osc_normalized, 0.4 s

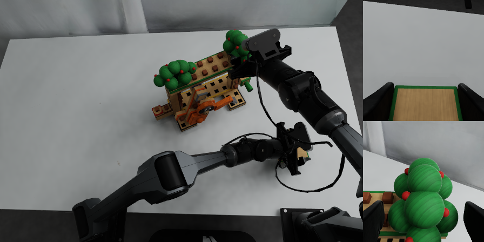R 425 -120 287, 79 36 -49, 41 -91 1, 81. L 225 -316 52, 13 -80 -59, -99 -16 0, 63. Camera -2 -2 869, 37 8 -93, 2 -100 -8

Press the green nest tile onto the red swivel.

[-0.144, -0.049, 0.084, 0.000, 0.000, 0.000, -0.62, -0.018, 0.269, 0.085, 0.041, -0.026, 0.173, 0.57]
